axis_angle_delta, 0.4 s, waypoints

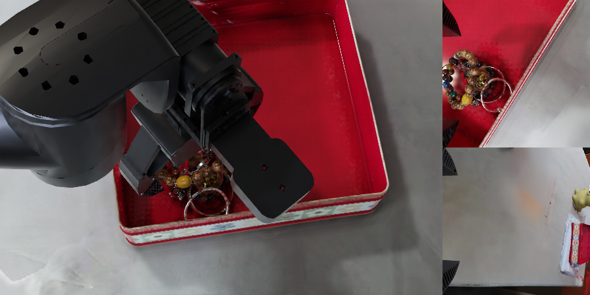R 376 -445 174, 77 28 -58, 36 -93 2, 94. L 365 32 42, 0 0 -100, -64 77 0, 94. Camera 145 3 718, 32 0 -95, 0 -100 0

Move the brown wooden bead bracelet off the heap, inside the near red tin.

left position: 0.0 0.3 -3.3; rotation: 0.02 -0.08 -1.00 2.4
